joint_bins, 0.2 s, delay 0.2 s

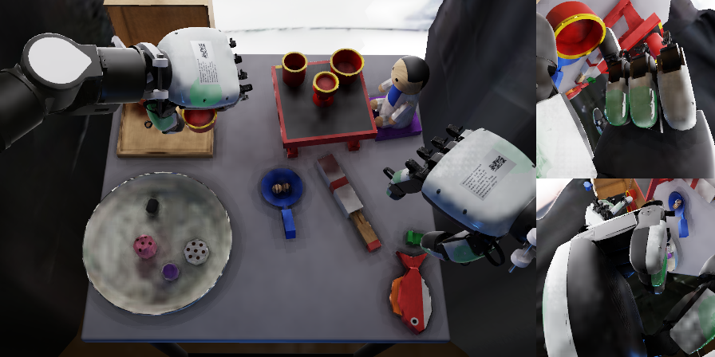R joints -58 -31 42 -5 54 -59, 364 -173 129, -20 69 -69, -76 -55 -33, 50, tips 36 107 76, 38 33 83, 11 74 12, 24 73 -4, 37 72 -19. L joints 14 -75 88 114 -35 -21, 526 90 86, -31 -17 -94, 43 -90 2, 45, tips 49 -109 61, 49 -38 65, 29 -76 1, 46 -71 -7, 57 -73 -27. Camera 149 0 702, 41 0 -91, 0 -100 0

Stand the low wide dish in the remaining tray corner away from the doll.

128 128 128 128 128 128 152 128 128 128 128 128 128 128 128 128 128 128 128 128 128 128 124 119 132 132 121 126 91 128 128 128 128 128 128 128 128 128 128 128 128 128 128 128
